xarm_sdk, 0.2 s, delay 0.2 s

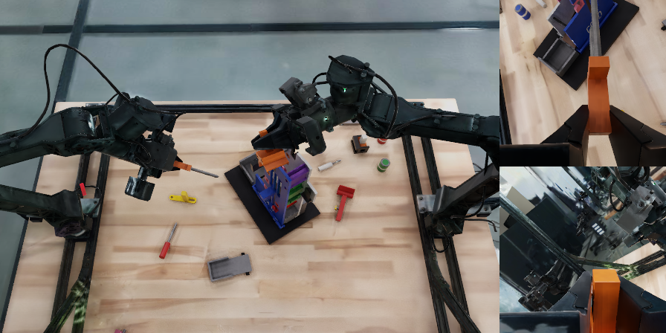R 48 0 387, -40 92 -6, 66 24 -71, 12. L 81 182 233, 10 -57 -82, -90 29 -31, 13. Camera -310 11 1041, 43 1 -90, 0 -100 -1
right.set_servo_cartesian([47.7, -0.2, 386.6, -94.5, -44.7, 26.7])
right.set_gripper_position(128)
left.set_servo_cartesian([80.6, 181.8, 232.8, -158.9, -29.0, -118.5])
left.set_gripper_position(134)

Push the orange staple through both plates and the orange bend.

right.set_servo_cartesian([70.4, 5.5, 382.7, -91.9, -40.9, 26.3])
right.set_gripper_position(0)
left.set_servo_cartesian([71.2, 201.7, 230.4, -157.6, -28.5, -119.8])
left.set_gripper_position(0)
